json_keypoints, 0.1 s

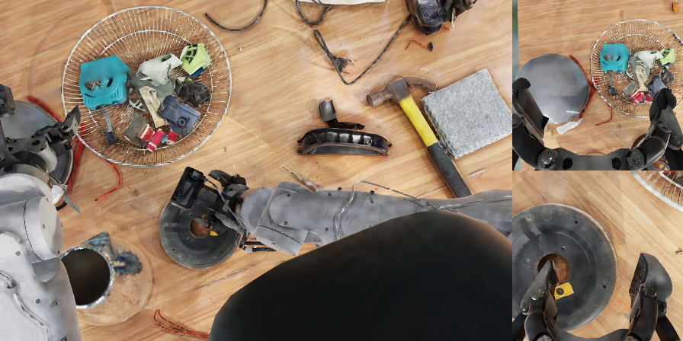R 390 39 38, 47 45 -76, 69 -72 0, 85. L 559 236 282, 80 -13 -58, -14 -99 3, 120. Camera 180 26 1110, 21 -9 -97, -39 -92 0
{"right": {"points": [333.8, -14.8, 129.8, 353.7, 76.6, 38.1, 426.5, 0.9, 38.6]}, "left": {"points": [462.7, 252.0, 351.5, 548.8, 166.7, 283.5, 568.9, 305.4, 279.6]}}

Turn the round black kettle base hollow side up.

{"right": {"points": [332.4, -12.1, 122.4, 351.7, 79.4, 30.5, 425.2, 3.4, 31.1]}}
